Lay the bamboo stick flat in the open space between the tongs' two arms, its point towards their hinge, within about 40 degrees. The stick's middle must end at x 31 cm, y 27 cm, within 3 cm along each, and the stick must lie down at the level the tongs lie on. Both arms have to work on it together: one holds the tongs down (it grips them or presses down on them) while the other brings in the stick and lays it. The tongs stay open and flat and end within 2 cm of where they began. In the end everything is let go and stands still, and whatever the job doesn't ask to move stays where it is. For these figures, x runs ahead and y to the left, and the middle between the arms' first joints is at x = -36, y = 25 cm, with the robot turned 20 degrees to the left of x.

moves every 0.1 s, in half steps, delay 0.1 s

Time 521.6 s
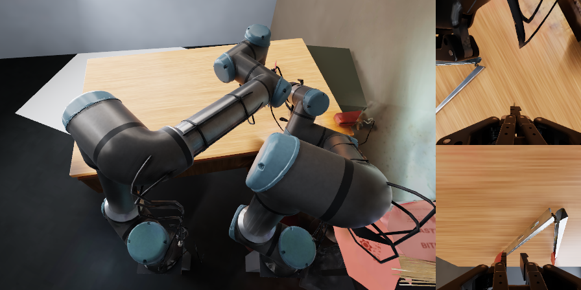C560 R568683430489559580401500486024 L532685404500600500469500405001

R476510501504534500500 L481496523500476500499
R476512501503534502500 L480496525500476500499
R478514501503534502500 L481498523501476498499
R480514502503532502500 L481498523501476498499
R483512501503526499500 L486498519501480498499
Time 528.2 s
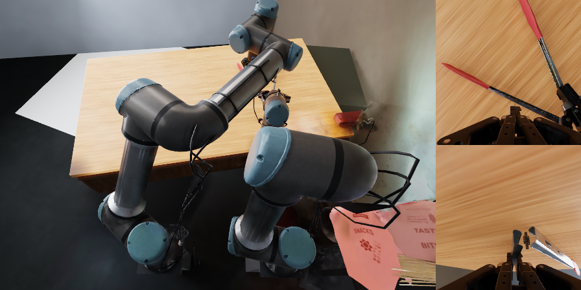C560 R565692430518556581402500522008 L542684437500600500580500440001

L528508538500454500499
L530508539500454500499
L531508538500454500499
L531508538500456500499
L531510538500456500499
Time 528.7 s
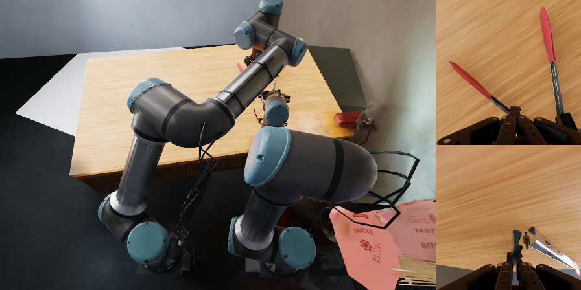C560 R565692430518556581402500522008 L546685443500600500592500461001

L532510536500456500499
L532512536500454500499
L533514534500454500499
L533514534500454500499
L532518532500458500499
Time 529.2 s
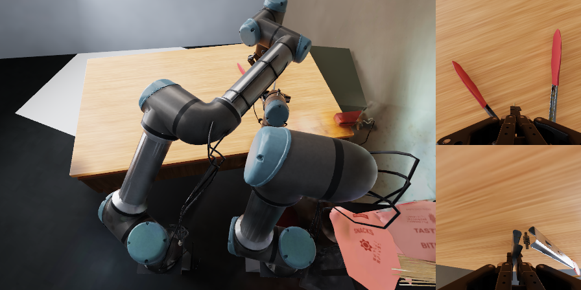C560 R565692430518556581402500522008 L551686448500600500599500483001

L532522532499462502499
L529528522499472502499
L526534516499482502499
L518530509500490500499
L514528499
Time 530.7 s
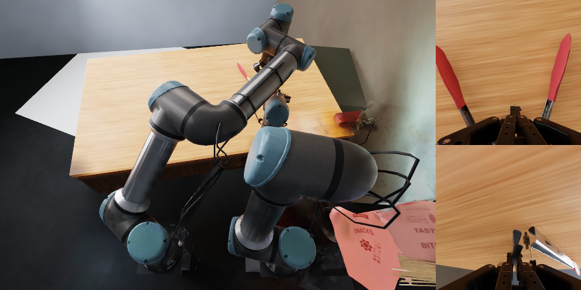C560 R565692430518556581402500522008 L558694448500600500600500502001

L501504487
L502502489
L502502489
L502502489
L501502491
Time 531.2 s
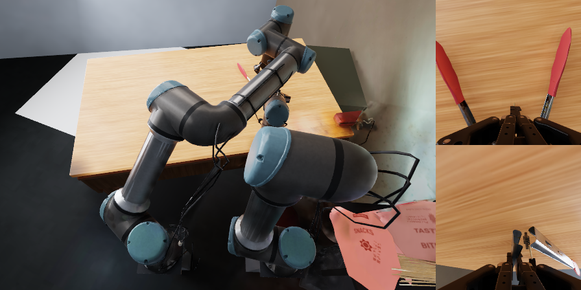C560 R565692430518556581402500522008 L558695446500600500600500502001

L501502491
L502500492
L502500492
L502500492
L500500493
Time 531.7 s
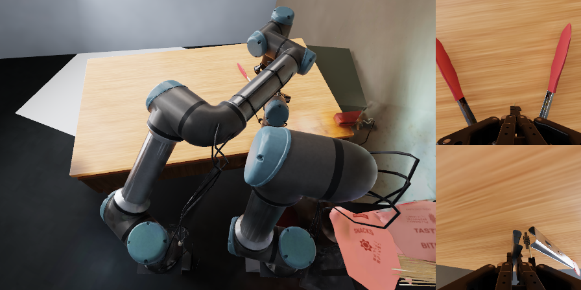C560 R565692430518556581402500522008 L558695445500600500600500502001

L500500493
L500500493
L501502491
L501502491
L501502494
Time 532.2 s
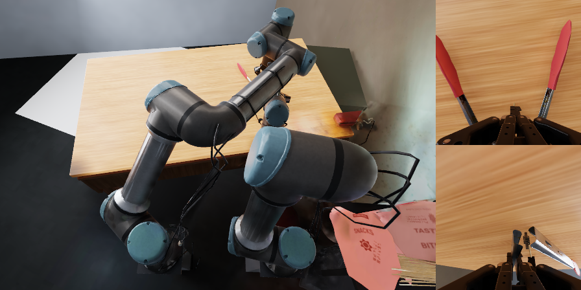C560 R565692430518556581402500522008 L558695444500600500600500502001

hold
hold
hold
hold
L500498500500500500514
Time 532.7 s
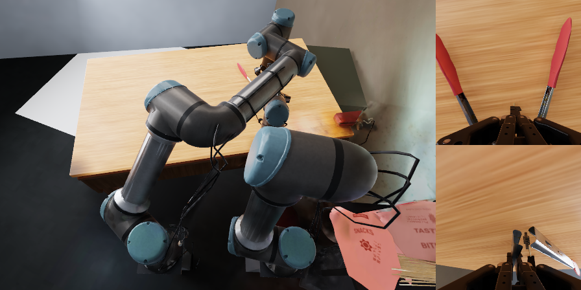C560 R565692430518556581402500522008 L558696443500600500600500502001

L500498500500500500510
L500498500500500500510
L500498500500500500510
L500488500
L500478500
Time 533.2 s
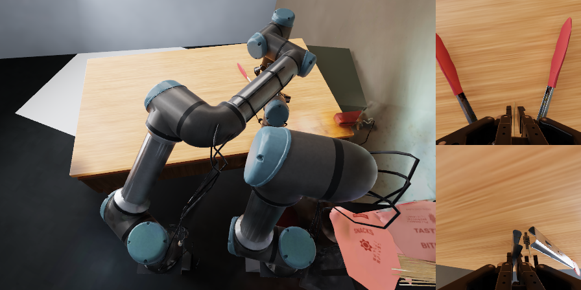C560 R565692430518556581402500522008 L558696443500600500600500502012

R501500498500500500514 L500466500
R501500498500500500514 L500458500
R501500498500500500514 L500454500
R501500498500500500514 L500454500
L500464500
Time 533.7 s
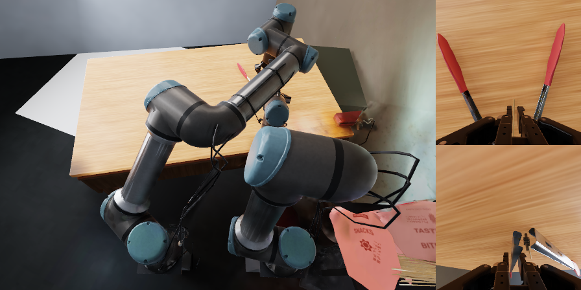C560 R565692430518556581402500522020 L558691443500600500600500502011

R502484501 L500464500500500500519
R500472500 L502464501500500500519
R500460500 L502460501500500500519
R502450501 L502458501500500500519
R502448501 L501460503499500502509
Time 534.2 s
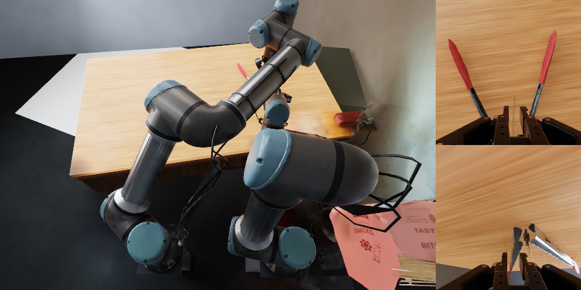C560 R565690429518556581402500522022 L558684443500600500600500502025

R501446503 L499458502
R499446502 L499458502
R499456502 L500468500
R499466502 L500480500
R500478500 L500490500
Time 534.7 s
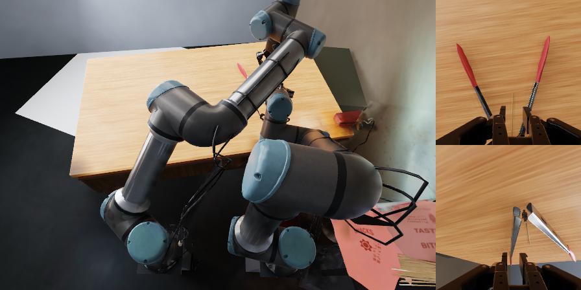C560 R566683429518556581402500522022 L558677443500600500600500502030

R500486500
R500490500
R499492502 L501504503
R499494502 L501506503
L501504503
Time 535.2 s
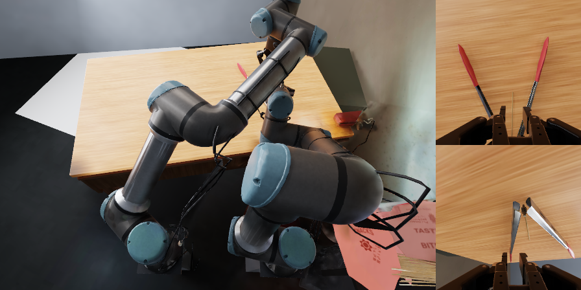C560 R566681429518556581402500522022 L558676443500600500600500502030

hold
hold
hold
hold
hold
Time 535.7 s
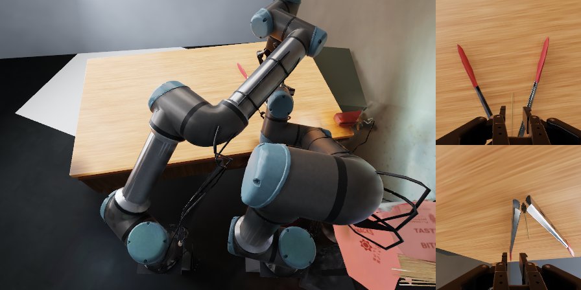C560 R566681430518556581402500522022 L559676443499600500600501502030

hold
hold
hold
hold
hold
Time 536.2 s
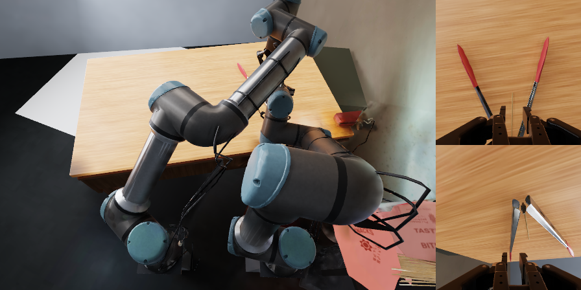C560 R565681430518556581402500522022 L559676443499600500600501502030

hold
hold
hold
hold
hold
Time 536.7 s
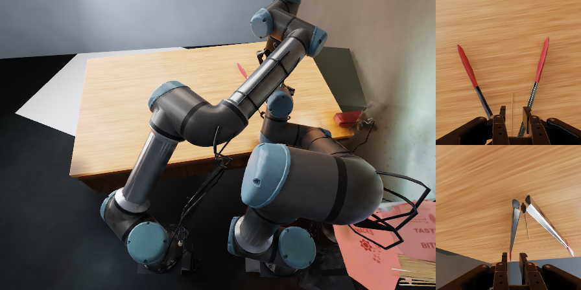C560 R565681430518556581402500522022 L558676443499600500600501502030

done
